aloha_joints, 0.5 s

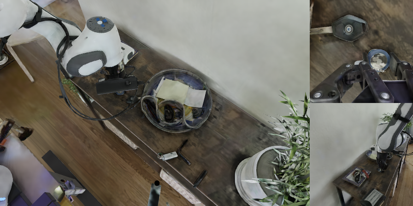R joints 9 26 -14 -129 13 154 -66, 534 -55 12, 0 -1 -100, -77 64 0, 37. Camera 307 -437 728, 35 29 -89, 65 -76 1
[0.165, 0.458, -0.246, -2.245, 0.226, 2.695, -1.152, 0.42]

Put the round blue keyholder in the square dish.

[0.232, 0.311, -0.294, -2.216, 0.138, 2.521, -1.039, 0.00]
